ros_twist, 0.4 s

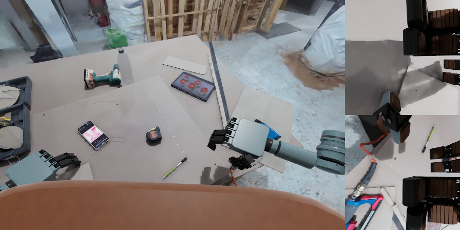R 325 -198 143, 2 -2 -100, -77 -64 0, 58, tips -74 -68 112, -85 -135 118, -63 -149 116, -14 -81 61, 5 -92 52. L 248 421 17, -3 14 -99, 98 -20 -6, 99, tips -72 58 116, -97 170 112, -73 184 109, -12 82 61, 8 92 53. Base. Camera 60 -2 687, 61 -1 -79, 3 -100 3

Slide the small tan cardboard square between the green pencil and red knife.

right_twist: {linear: {x: 0.000, y: 0.000, z: 0.000}, angular: {x: 0.00, y: 0.00, z: 0.00}}
right_gripper: {position: 0.060}
right_thumb: {thumb_x: 0.000, thumb_y: 0.000, thumb_z: 0.000}
right_index: {index_x: 0.000, index_y: 0.000, index_z: 0.000}
right_middle: {middle_x: 0.000, middle_y: 0.000, middle_z: 0.000}
right_ring: {ring_x: 0.000, ring_y: 0.000, ring_z: 0.000}
right_little: {little_x: 0.000, little_y: 0.000, little_z: 0.000}
left_twist: {linear: {x: 0.014, y: -0.046, z: 0.000}, angular: {x: 0.01, y: 0.00, z: -0.03}}
left_gripper: {position: 0.100}
left_thumb: {thumb_x: -0.003, thumb_y: 0.001, thumb_z: 0.000}
left_index: {index_x: 0.000, index_y: 0.000, index_z: 0.000}
left_middle: {middle_x: 0.000, middle_y: 0.000, middle_z: 0.000}
left_ring: {ring_x: 0.000, ring_y: 0.000, ring_z: 0.000}
left_little: {little_x: 0.000, little_y: 0.000, little_z: 0.000}
cmd_vel: {linear: {x: 0.000, y: 0.000}, angular: {z: 0.000}}
